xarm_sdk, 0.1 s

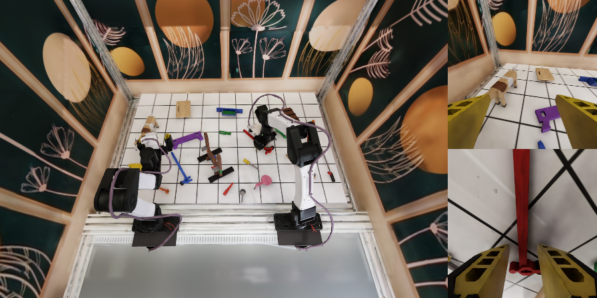R 388 -194 15, 1 0 -100, 66 -75 1, 39. L 363 327 140, 98 15 -13, 15 -99 2, 93. Camera -182 3 951, 51 1 -86, -1 -100 -1
right.set_servo_cartesian([388.1, -193.7, 14.7, 179.5, -0.3, 41.3])
right.set_gripper_position(355)
left.set_servo_cartesian([362.6, 327.4, 140.4, 171.4, -82.3, 17.2])
left.set_gripper_position(850)

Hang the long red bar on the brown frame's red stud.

right.set_servo_cartesian([388.3, -193.3, 14.7, 179.5, -0.4, 41.4])
right.set_gripper_position(349)
left.set_servo_cartesian([362.6, 327.4, 140.5, 171.4, -82.3, 17.2])
